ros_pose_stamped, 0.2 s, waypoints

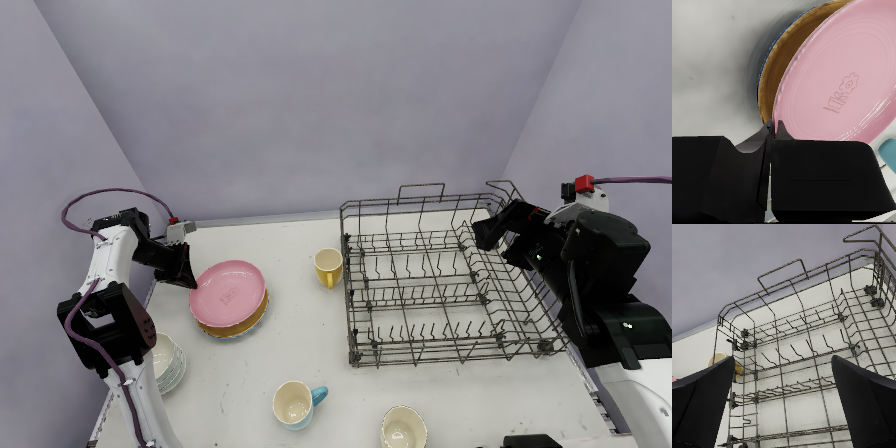R 325 -299 369, 97 -4 -23, -13 -92 -38, 88. L 453 388 93, 23 -43 -88, -22 -90 38, 3. Camera -44 15 812, 69 -3 -73, -7 -100 -3
right_pose: {position: {x: 0.3254, y: -0.2994, z: 0.3693}, orientation: {x: -0.765, y: 0.172, z: -0.611, w: 0.110}}
right_gripper: {position: 0.0882}
left_pose: {position: {x: 0.4533, y: 0.3882, z: 0.0935}, orientation: {x: 0.965, y: -0.087, z: 0.135, w: 0.208}}
left_gripper: {position: 0.0035}

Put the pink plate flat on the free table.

right_pose: {position: {x: 0.3254, y: -0.2994, z: 0.3694}, orientation: {x: -0.765, y: 0.172, z: -0.611, w: 0.110}}
left_pose: {position: {x: 0.4531, y: 0.3887, z: 0.0909}, orientation: {x: 0.964, y: -0.090, z: 0.133, w: 0.211}}
left_gripper: {position: 0.0000}
